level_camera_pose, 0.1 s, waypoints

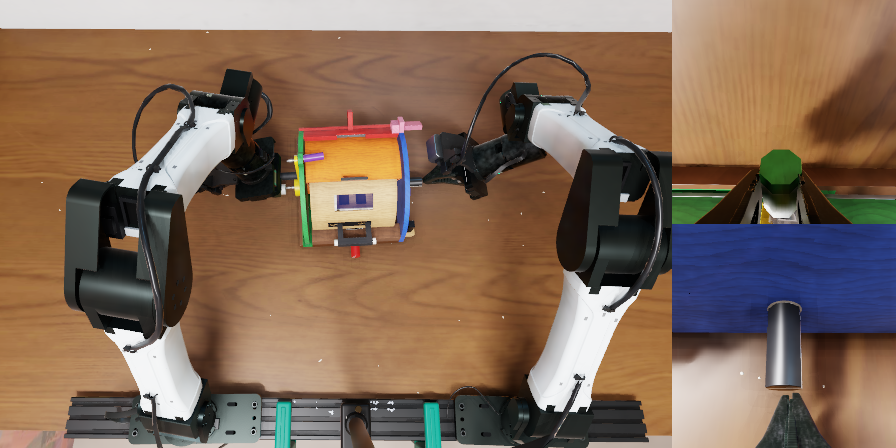R 171 750 339, -76 65 -4, -6 0 100, 0. L -109 741 319, 26 96 0, -5 1 100, 16. Camera 786, 0 95 32, 100 0 0
R543688335424565496494500600000 L473685330526596500495501600016

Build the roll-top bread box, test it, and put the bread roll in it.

R543687334424565496495501600000 L473686331525597500495501600000
